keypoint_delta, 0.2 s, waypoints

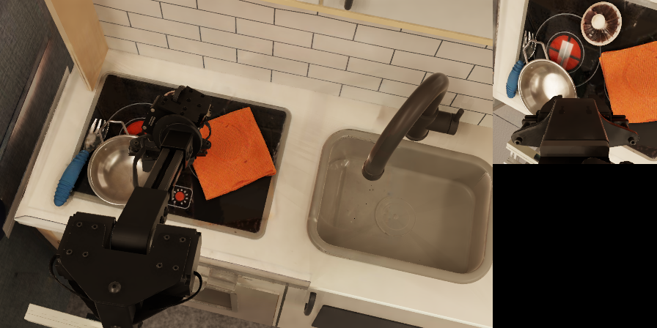R -107 819 331, -30 95 -2, 95 30 11, 32. Camera 872, 0 93 37, 100 0 0

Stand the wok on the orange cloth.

R495518499504502498495499497
